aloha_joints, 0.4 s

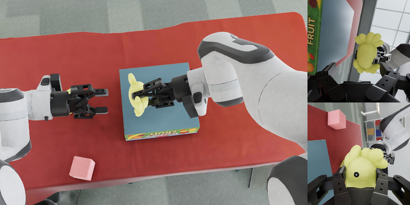R joints 3 15 3 -131 84 109 88, 490 27 196, -2 95 -31, 11 31 94, 49. L joints 21 22 -7 -126 -71 93 2, 500 132 188, 0 -98 -18, 20 -17 96, 85. Camera 149 30 1001, 38 -5 -93, -13 -99 0
[0.366, 0.390, -0.125, -2.197, -1.234, 1.627, 0.033, 1.00, 0.059, 0.268, 0.059, -2.280, 1.462, 1.897, 1.535, 0.57]

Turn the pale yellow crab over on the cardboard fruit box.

[0.308, 0.022, -0.122, -2.482, -0.982, 2.011, 0.068, 1.00, 0.236, 0.159, 0.066, -2.230, 0.992, 2.333, 1.747, 0.13]
